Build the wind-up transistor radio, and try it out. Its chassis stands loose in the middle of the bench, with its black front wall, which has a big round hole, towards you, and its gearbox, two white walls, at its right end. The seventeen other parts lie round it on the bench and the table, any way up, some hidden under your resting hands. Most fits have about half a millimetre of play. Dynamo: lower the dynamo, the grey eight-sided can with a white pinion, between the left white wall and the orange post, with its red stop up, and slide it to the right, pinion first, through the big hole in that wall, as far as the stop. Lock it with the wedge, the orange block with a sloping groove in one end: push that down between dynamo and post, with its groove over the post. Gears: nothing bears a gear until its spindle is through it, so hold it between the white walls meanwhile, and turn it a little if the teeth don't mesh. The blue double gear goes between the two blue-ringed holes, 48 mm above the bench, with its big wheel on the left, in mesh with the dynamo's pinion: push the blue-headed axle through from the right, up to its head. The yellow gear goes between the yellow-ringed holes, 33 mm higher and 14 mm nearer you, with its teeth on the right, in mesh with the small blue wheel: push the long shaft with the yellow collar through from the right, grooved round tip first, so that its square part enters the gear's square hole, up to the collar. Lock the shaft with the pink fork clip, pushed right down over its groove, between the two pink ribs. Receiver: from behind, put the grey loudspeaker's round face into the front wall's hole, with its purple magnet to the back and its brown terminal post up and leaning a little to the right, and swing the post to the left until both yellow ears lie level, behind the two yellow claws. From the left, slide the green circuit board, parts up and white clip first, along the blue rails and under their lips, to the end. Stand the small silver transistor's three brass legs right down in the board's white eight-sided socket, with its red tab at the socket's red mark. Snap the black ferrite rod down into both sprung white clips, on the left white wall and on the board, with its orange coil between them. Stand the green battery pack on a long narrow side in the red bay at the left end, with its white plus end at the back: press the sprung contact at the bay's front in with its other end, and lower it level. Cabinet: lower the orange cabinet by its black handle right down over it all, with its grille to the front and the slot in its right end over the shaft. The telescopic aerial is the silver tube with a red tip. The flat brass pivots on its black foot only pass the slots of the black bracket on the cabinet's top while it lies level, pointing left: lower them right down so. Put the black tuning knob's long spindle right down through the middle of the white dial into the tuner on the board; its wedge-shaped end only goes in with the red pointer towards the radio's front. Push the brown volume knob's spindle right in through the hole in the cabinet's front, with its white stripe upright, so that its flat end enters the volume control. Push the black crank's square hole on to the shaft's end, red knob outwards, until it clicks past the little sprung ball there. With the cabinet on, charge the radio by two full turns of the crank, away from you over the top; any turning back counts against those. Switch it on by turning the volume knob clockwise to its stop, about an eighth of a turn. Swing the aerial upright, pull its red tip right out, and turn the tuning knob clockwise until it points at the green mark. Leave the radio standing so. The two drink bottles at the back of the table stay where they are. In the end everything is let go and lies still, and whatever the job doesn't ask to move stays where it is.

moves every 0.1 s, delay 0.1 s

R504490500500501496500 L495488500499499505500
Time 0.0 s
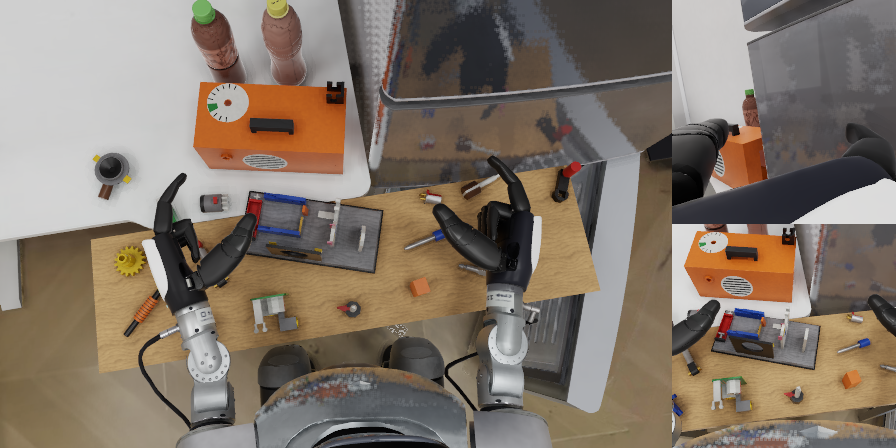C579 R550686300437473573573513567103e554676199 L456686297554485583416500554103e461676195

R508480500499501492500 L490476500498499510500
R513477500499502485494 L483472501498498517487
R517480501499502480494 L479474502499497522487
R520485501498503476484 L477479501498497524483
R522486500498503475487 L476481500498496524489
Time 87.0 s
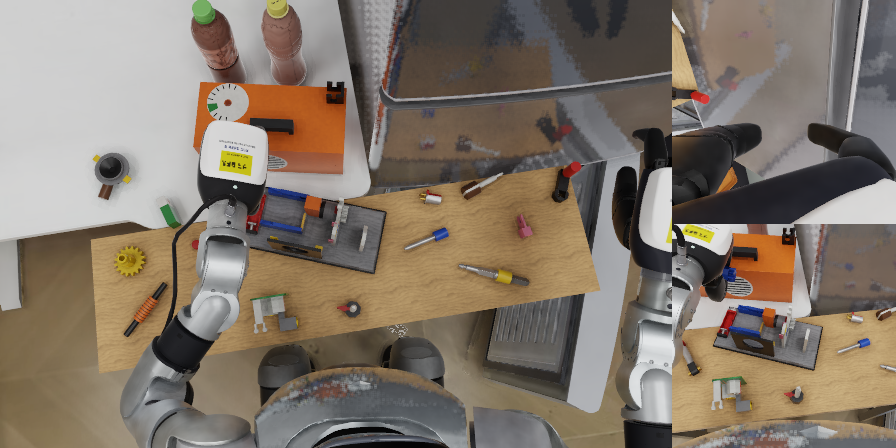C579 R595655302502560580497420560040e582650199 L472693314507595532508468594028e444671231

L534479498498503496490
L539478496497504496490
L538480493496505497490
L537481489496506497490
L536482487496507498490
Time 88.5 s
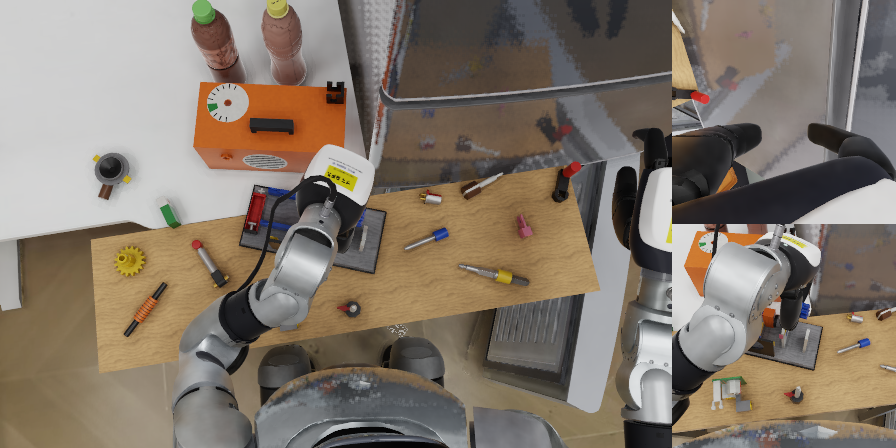C579 R595655302502560580497420560040e582650199 L507693291515598489530506595028e460671246

L508495501504502500490
L505498505506501500490
L504500507506500500490
L503499509507500500490
L503498510507499499490
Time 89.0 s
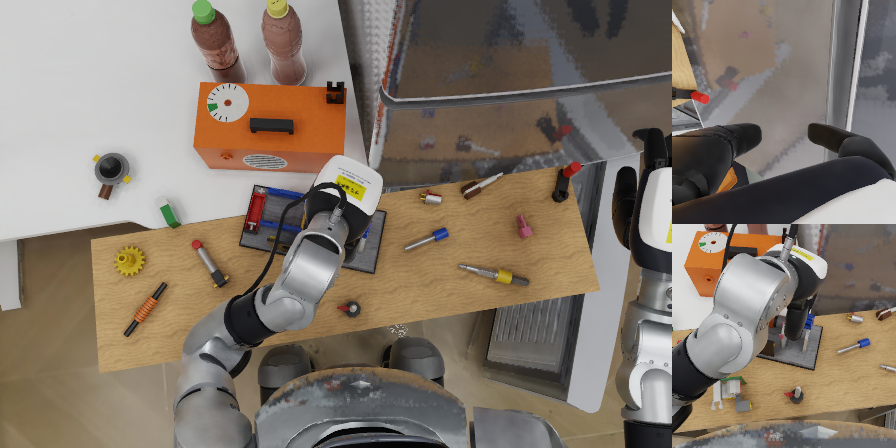C579 R595655302502560580497420560040e582650199 L509697289514598487532508594028e461672245

L503498509507500499490
L502498509506500500490
L502497509506500500490
L503494508506500500490
L503492508506500499490
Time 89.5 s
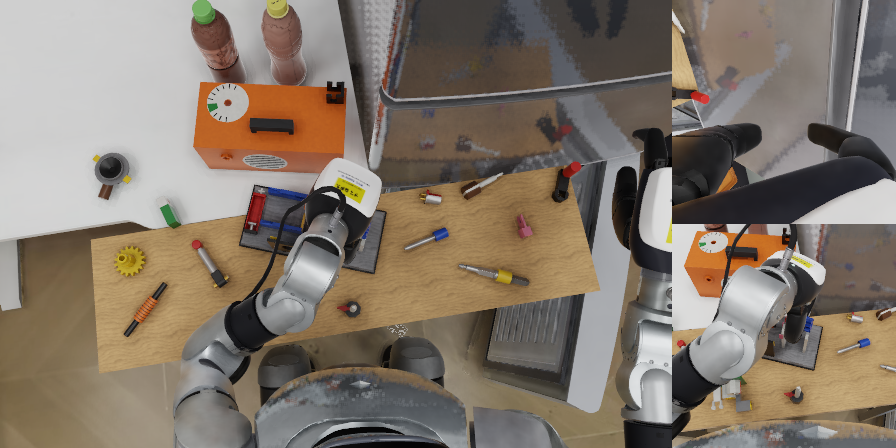C579 R595655302502560580497420560040e582650199 L509700290515598488532507594028e461673243

L502491507506500500490
L502491507505500500490
L502491507505500500490e499496505
L502491507505500500490
L502492506504500499490
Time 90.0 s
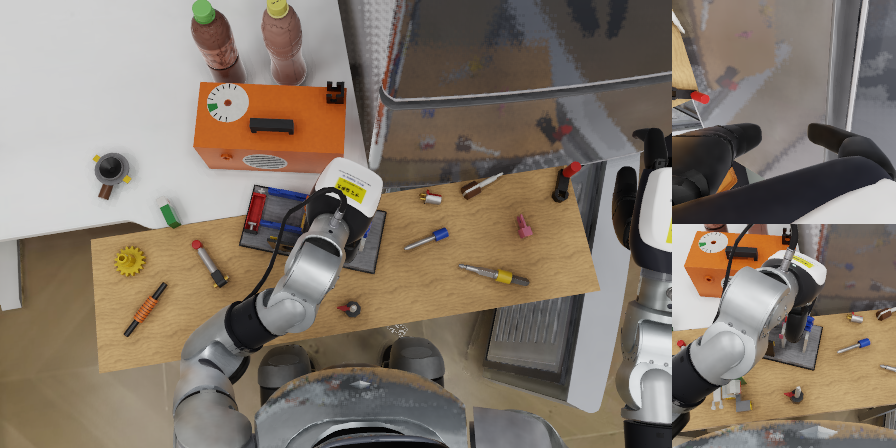C579 R595655302502560580497420560040e582650199 L508699290514598489532506595028e460673243

L503493504504500499490
L502494504503500499490
L501496503
hold
hold
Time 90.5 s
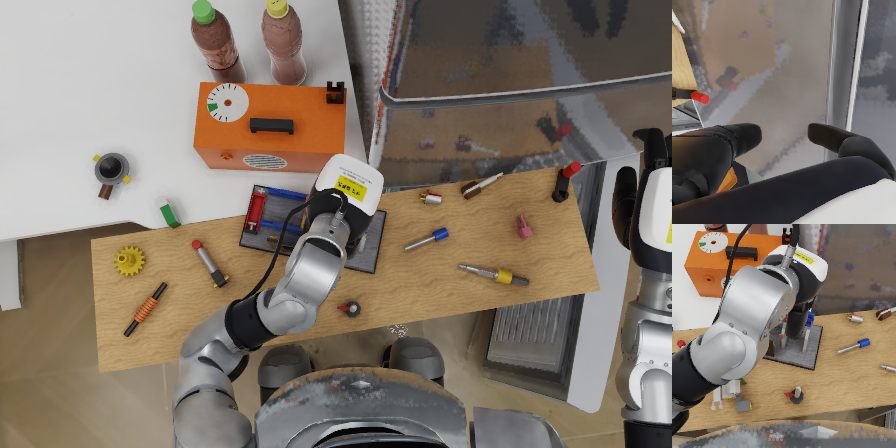C579 R595655302502560580497420560040e582650199 L509698291515599492532503595028e461673244

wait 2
L499501498501495502490
L497500496503490504490
L494500497505486506490
L491501497506484507490
L490504497503489506490
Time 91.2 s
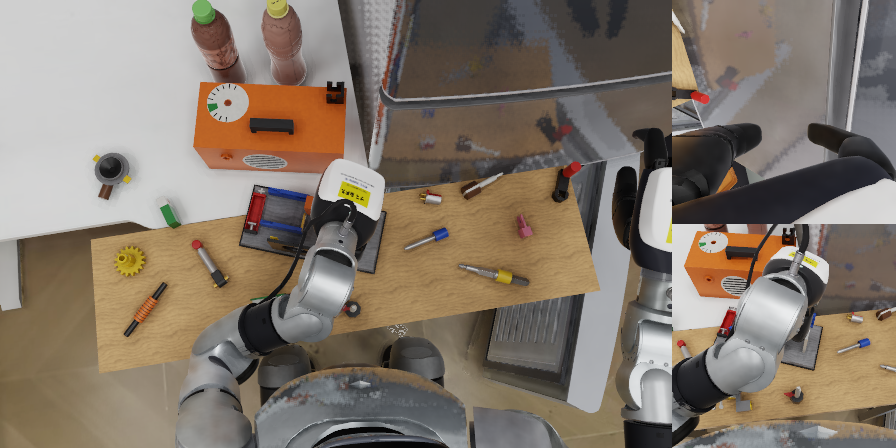C579 R595655302502560580497420560040e582650199 L509697290511599498520500598028e464674243

L490505497502494504490
L491506497500498503490
L496504497
L498502499
L498502499
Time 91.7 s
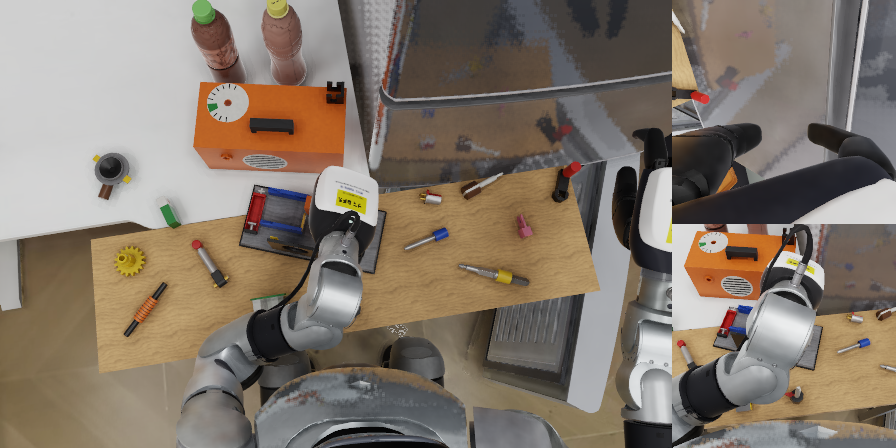C579 R595655302502560580497420560040e582650199 L507698289508600500516499599028e466675242

L498502499
L499502499
hold
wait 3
L499503499
L499506499499499500490
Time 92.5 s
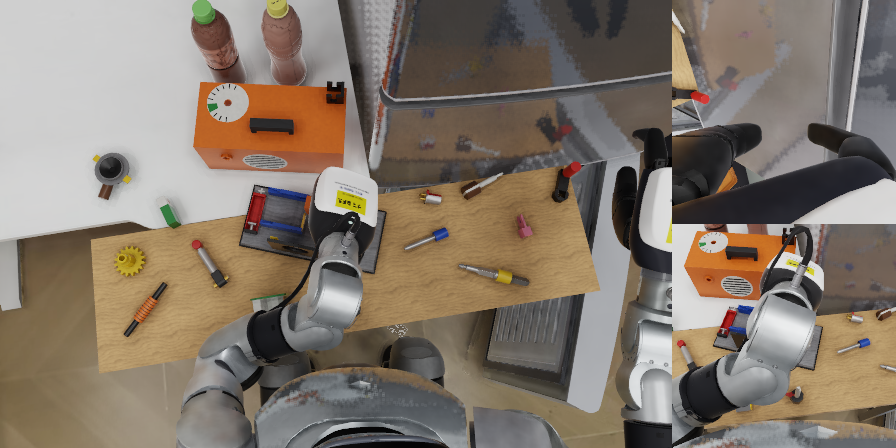C579 R595655302502560580497420560040e582650199 L506698289507600500515499599028e466675242

L500508499498499500490
L500506500
L500504500
L500502500
hold
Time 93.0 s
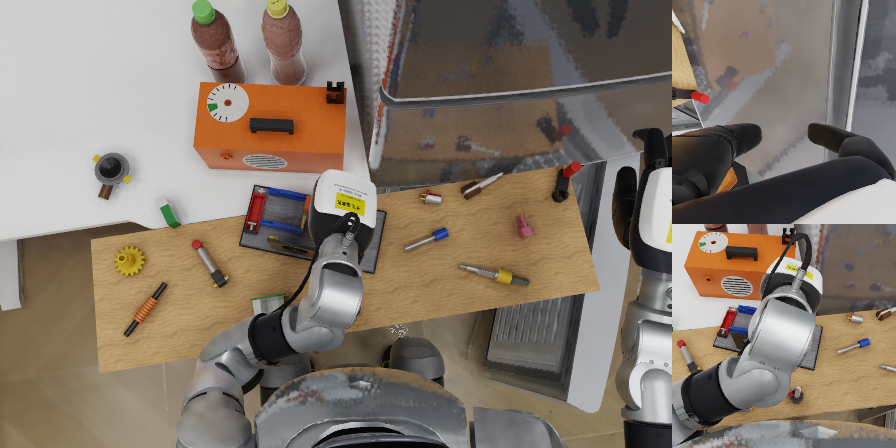C579 R595655302502560580497420560040e582650199 L506700289507600499514500599028e466676241

hold
hold
L500504500
L500507500498501501490
L500509500497501501490
L500510499496501501490
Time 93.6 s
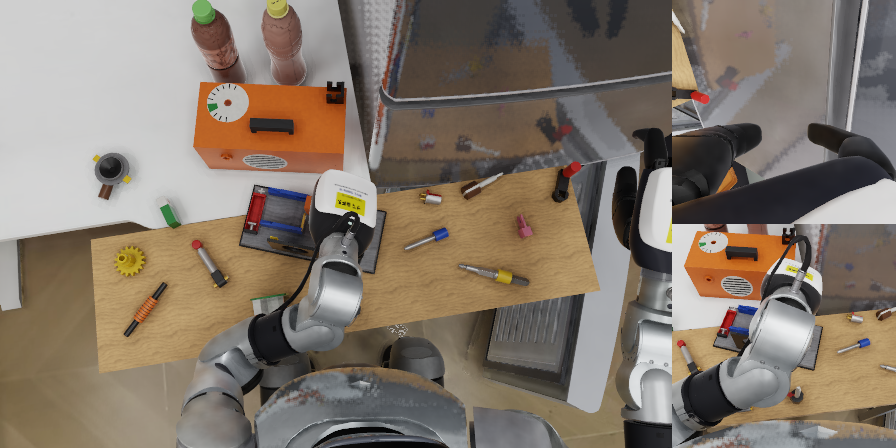C579 R595655302502560580497420560040e582650199 L506702289507600496515502599028e465676241

L500507500
L500503501
hold
hold
hold
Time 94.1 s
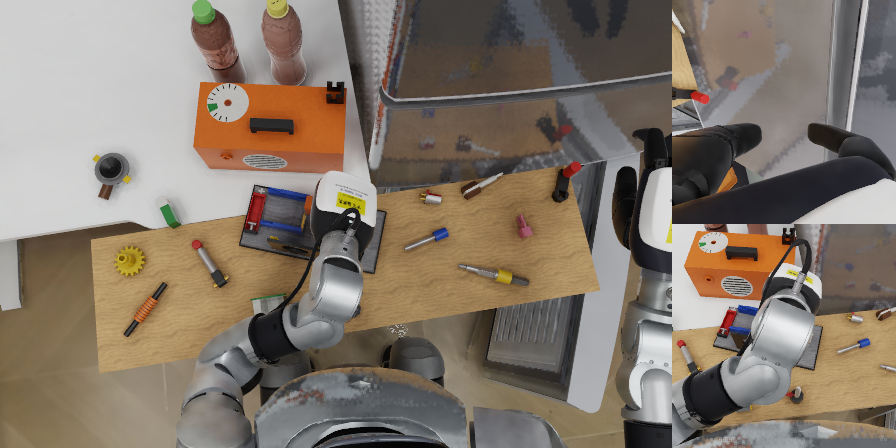C579 R595655302502560580497420560040e582650199 L506704289507600494515505599028e465676240

L500505501
L500511501
L500510500
L500510499499499501490
L500510499
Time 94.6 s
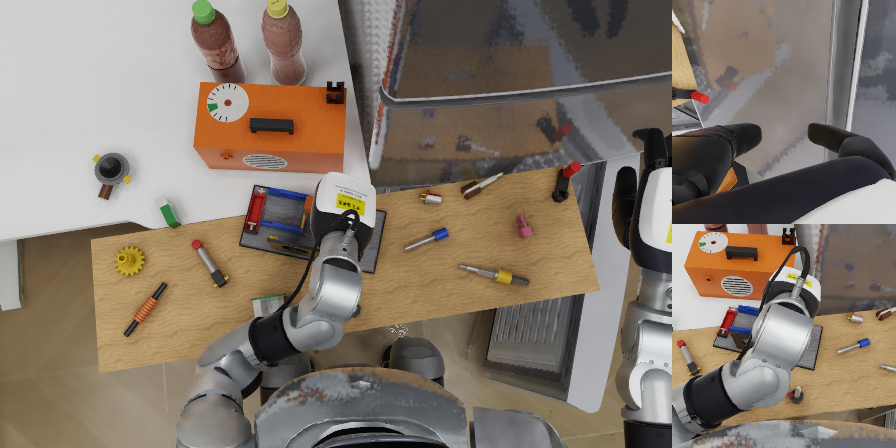C579 R595655302502560580497420560040e582650199 L506707289507600495515504599028e465676239

L500511499
L500507499e496498503
L500508499e495497505
L499511498
L499511498
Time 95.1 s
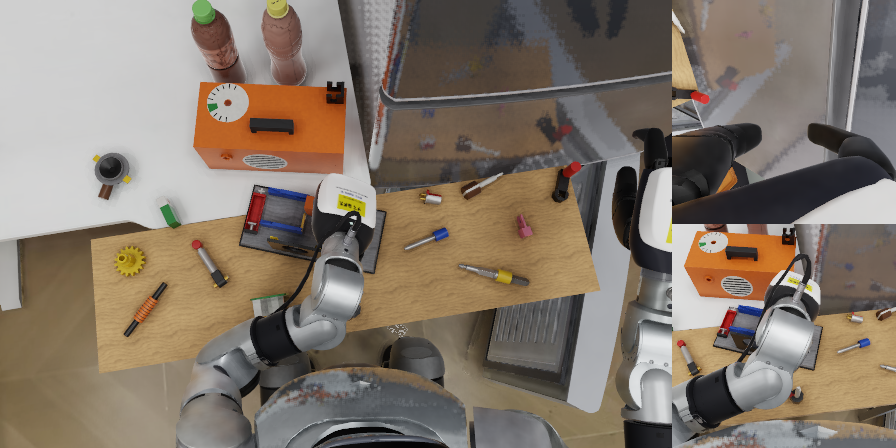C579 R595655302502560580497420560040e582650199 L506710289506600495515504599028e464676239

L499511498
L499508497
L499506497
L499503497
L499502498
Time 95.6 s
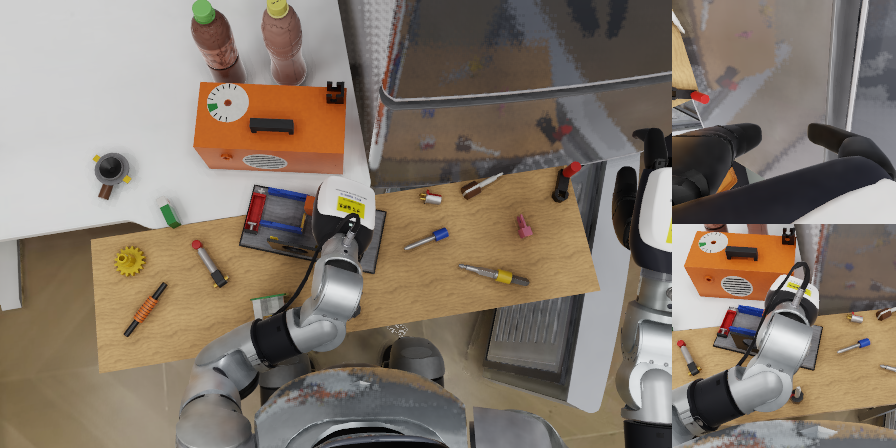C579 R595655302502560580497420560040e582650199 L506712289506600494515505599028e464676239

L500501498
hold
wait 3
L500501502
L501502504
L501503505
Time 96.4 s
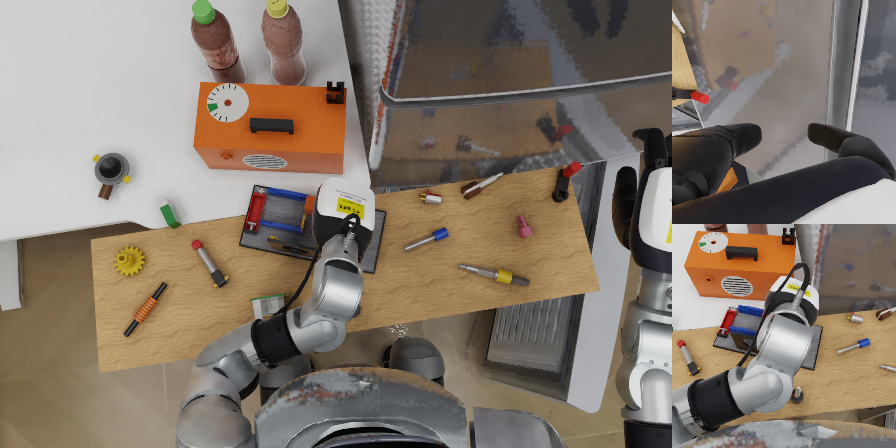C579 R595655302502560580497420560040e582650199 L506713289506600494514505599028e464676239

L500500500
L500500500
hold
hold
hold
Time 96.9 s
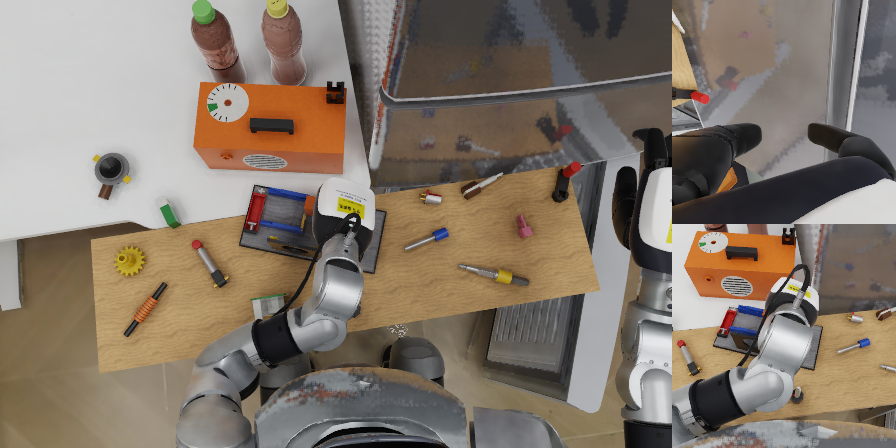C579 R595655302502560580497420560040e582650199 L506714289506600493514506599028e464677239

L500497501
L500495501
L500495501
L500495501
L501496502
L501496502
L501496502
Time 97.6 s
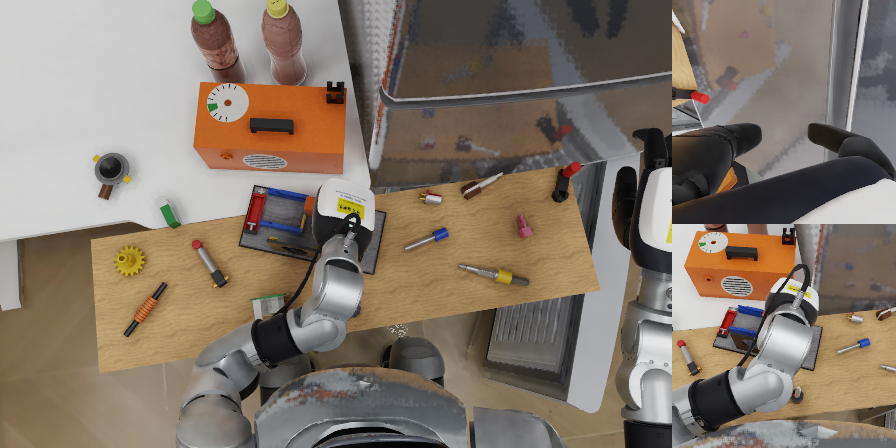C579 R595655302502560580497420560040e582650199 L506714288506600493514507599028e464677239

L501496502
L501496502
L501496503
L501496503
L502497505500501500490
L502499506499501500490
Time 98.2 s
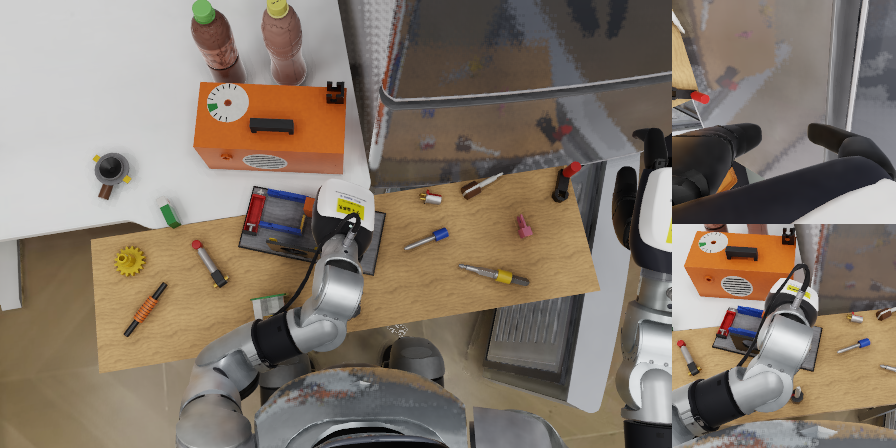C579 R595655302502560580497420560040e582650199 L506713288505600492514507599028e464676239

L503501507498501500490
L500500500500500500490
L500500500500500500490
hold
hold
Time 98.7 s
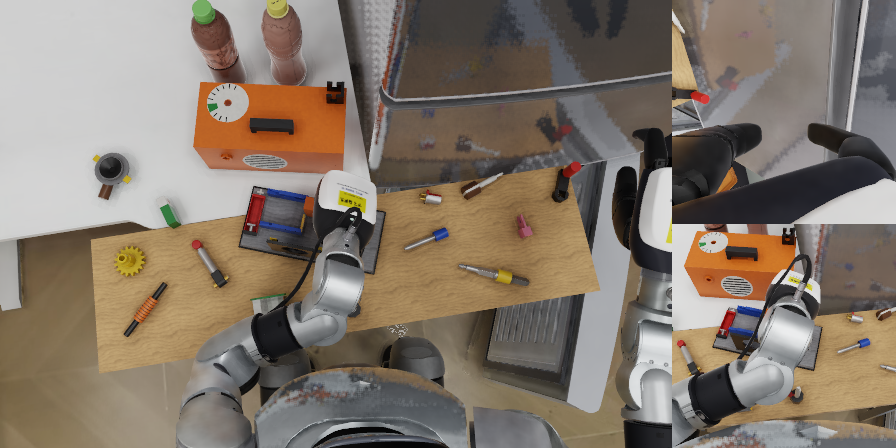C579 R595655302502560580497420560040e582650199 L507711291506600496515503599028e465676240

L500503499
L500504499
L500504499
L500504499
L500503498
L499503498
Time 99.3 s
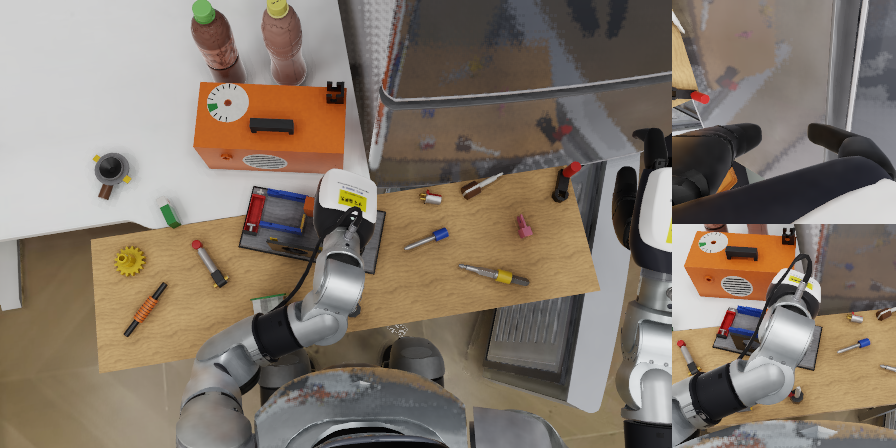C579 R595655302502560580497420560040e582650199 L507711292506600496515503599028e465676241

L499503498
L499502498
L500502498
L500501498
hold
L500502498498500500490
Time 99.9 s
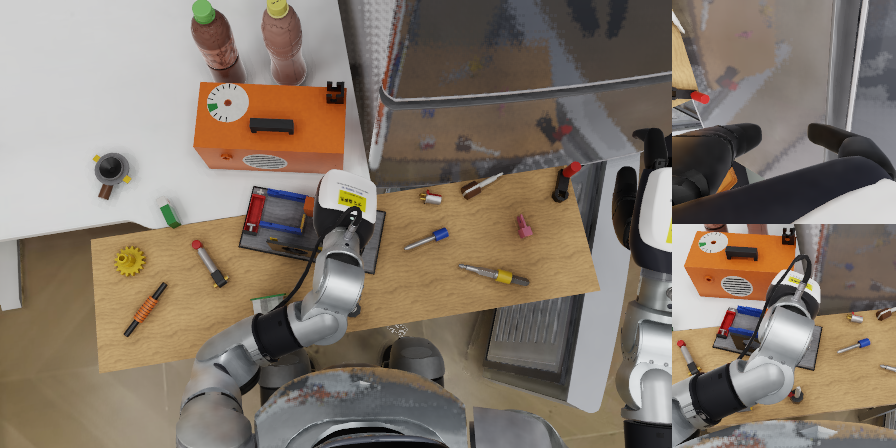C579 R595655302502560580497420560040e582650199 L507711291506600495515504599028e465676240

L500504498497500501490
L500505498497500501490
L500505498497500501490
L500504499497500501490
L500504499496500501490e499496507
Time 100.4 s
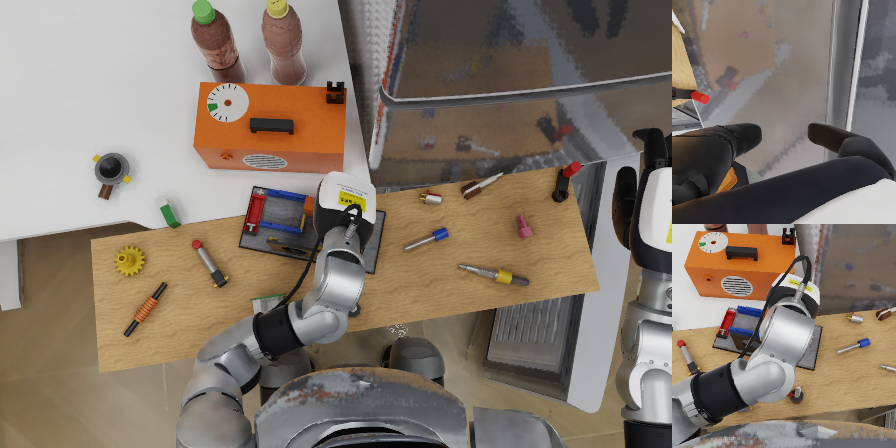C579 R595655302502560580497420560040e582650199 L507713290506599491514508599028e465675241

L500503499e498496507
L500502499
hold
hold
hold
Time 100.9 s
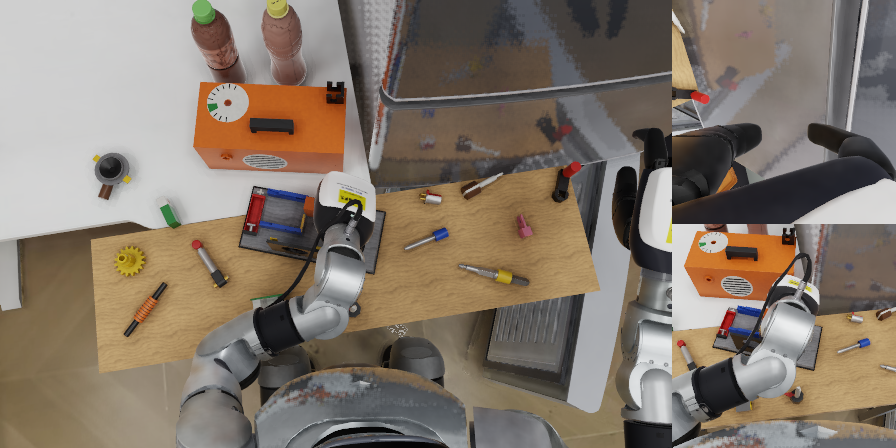C579 R595655302502560580497420560040e582650198 L506714290505599488514511598028e465675242

hold
hold
R493500499496499504500
R486500497492497508500
R479510496488495512500
R475520497486494513500
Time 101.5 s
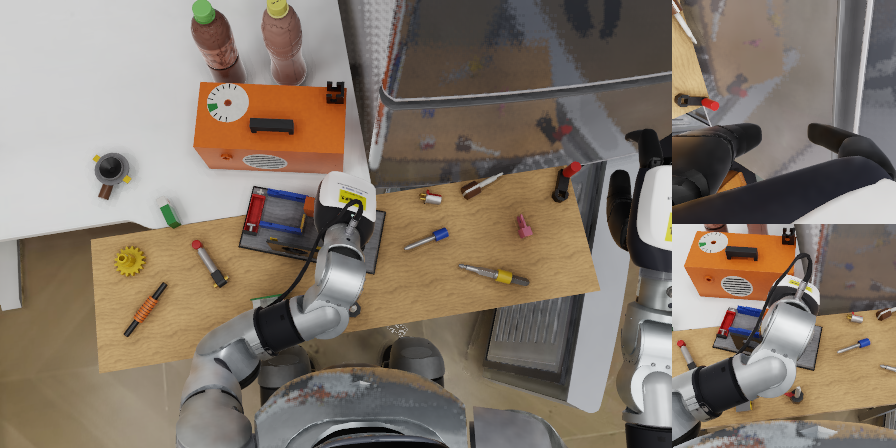C579 R591657300496567574501425567040e583649198 L506714290505599488514511598028e465675242

R481519498490495510500
R481523497489495509500
R479529496487494510500
R482526497488494509500
R481528497488493509495
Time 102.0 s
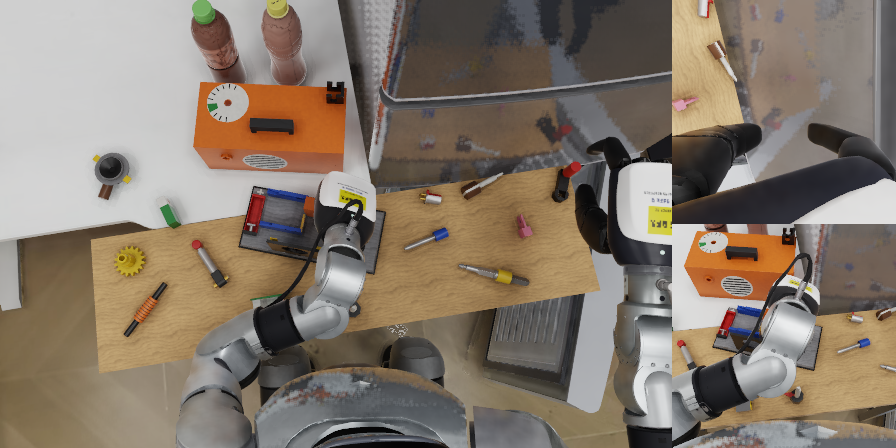C579 R583666299481577561504439579040e583647199 L506714290505599488514511598028e465675243

R479531496486492509495
R483527496488494508500
R481528496488493508500
R479530496487492508500
R481527497488493507500
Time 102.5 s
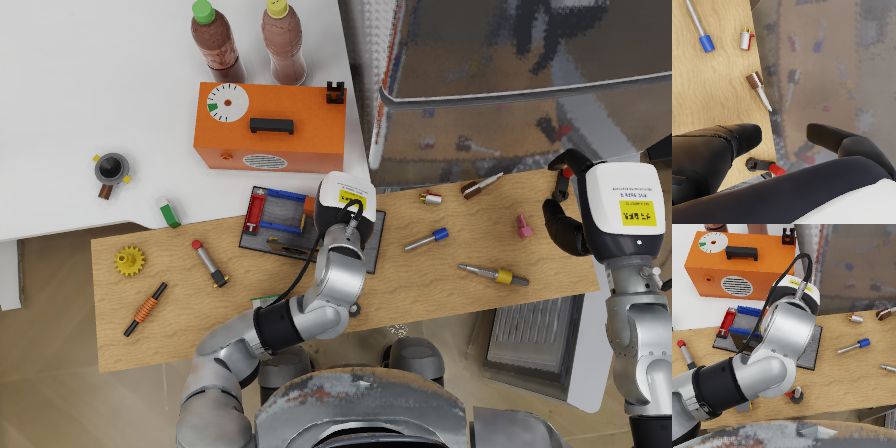C579 R575677298467584544501454589038e585645202 L506714290505599488514511598028e465675243

R481528495487492507500
R479531495486491507500
R481527496488492505500
R481530494487492505500
R479533494485490505500
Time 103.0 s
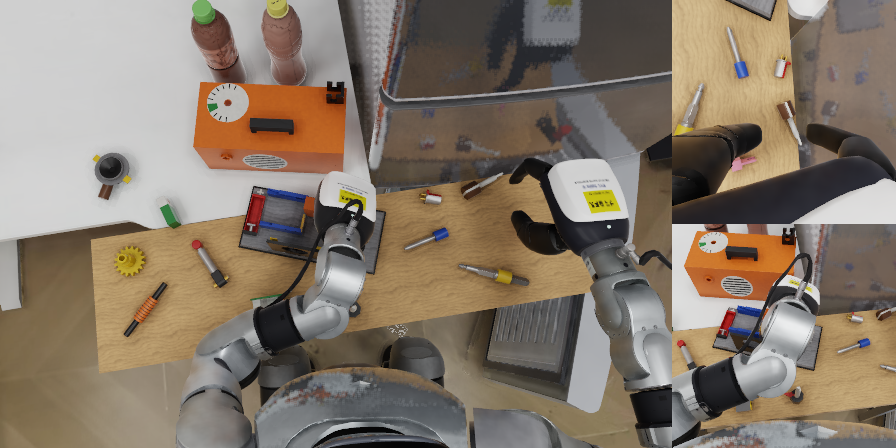C579 R567688296458587524492470595038e587644209 L506714290505599488514511598028e465675243

R482528494487491504500
R481532492486491504500
R479534492485490503500
R483528493487492502500
R484530489486492501500
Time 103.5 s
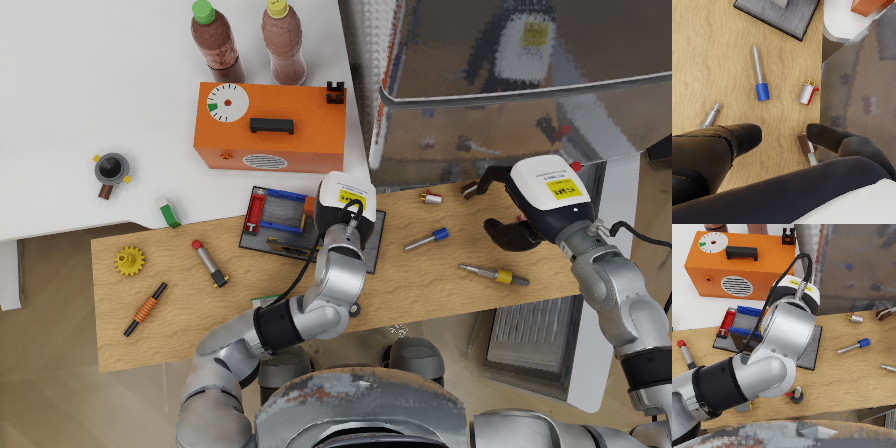C579 R558699296453588502478486597038e588647219 L506714290505599488514511598028e465675243

R483531490486491500500
R480533492486490500500
R482533490486490499500
R488524491490493499500
R490520493492494499500
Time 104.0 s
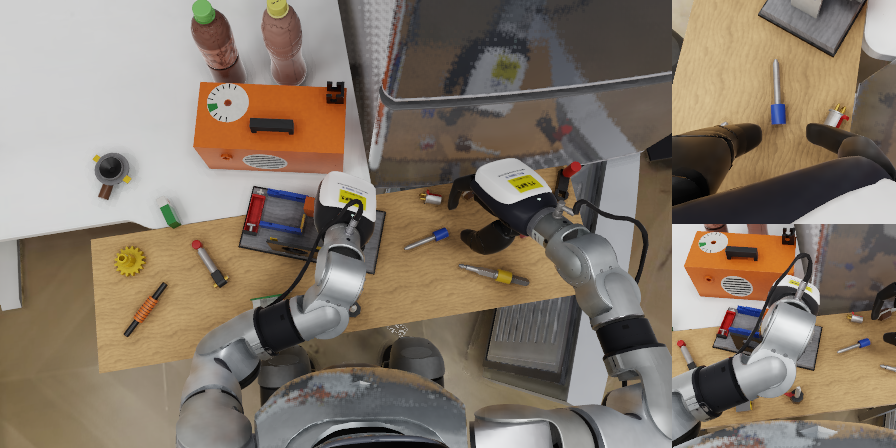C579 R551710293455587482466502594038e586653227 L506714290505599488514511598028e465675243

R490516494493495499500
R489515496493495499500
R493510496495496499500
R494509497497497500500
R495508498498497500500
